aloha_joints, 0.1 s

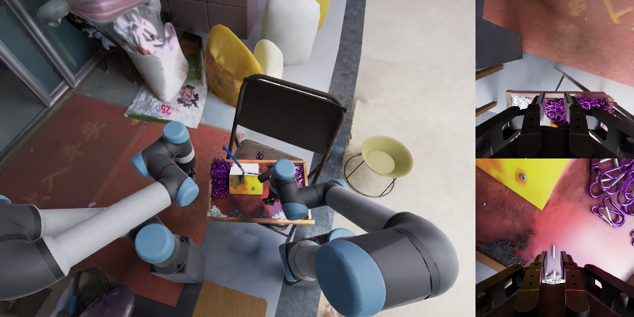R joints -166 -102 152 -141 -90 -19, 222 -118 50, 0 -1 -100, 55 -84 1, 19. L joints -223 -119 140 -111 -90 -134, 281 229 172, 0 0 -100, 100 2 0, 26. Camera -176 13 1062, 52 3 -86, 2 -100 -2
[-3.894, -2.080, 2.436, -1.929, -1.573, -2.340, 0.30, -2.899, -1.779, 2.661, -2.453, -1.575, -0.334, 0.23]

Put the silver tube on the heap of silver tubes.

[-3.894, -2.080, 2.436, -1.929, -1.573, -2.340, 0.30, -2.898, -1.756, 2.667, -2.482, -1.575, -0.332, 0.23]
